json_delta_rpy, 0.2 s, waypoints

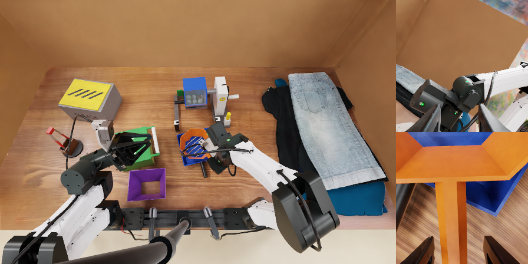R 202 -131 47, 11 10 -99, 67 -75 0, 39. L 179 93 315, 27 -92 29, -86 -9 50, 32. Camera -48 -50 805, 46 0 -89, 0 -100 0

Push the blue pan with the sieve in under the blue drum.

{"right": {"position": {"x": 1.7, "y": 2.9, "z": 19.9}, "rotation": {"roll": 1.4, "pitch": -1.7, "yaw": 1.1}, "grip": 0.43}, "left": {"position": {"x": -0.1, "y": -0.1, "z": -0.1}, "grip": 0.34}}
